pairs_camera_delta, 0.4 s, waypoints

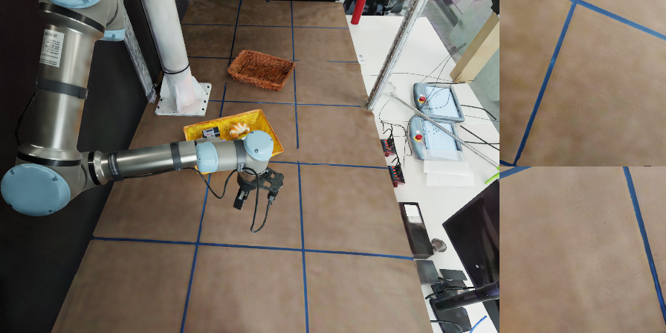R -20 102 939, -14 51 85, -38 76 -53, 88. L 96 -1045 1688, -11 60 79, 31 78 -54, 87. Camera 1004, -1 -58 -82

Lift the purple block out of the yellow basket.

R: position x=-53 y=-134 z=+100 rotation rx=+4.1 ry=+15.0 rz=+28.2 | L: position x=-10 y=+134 z=-117 rotation rx=-4.4 ry=-19.0 rz=-22.1
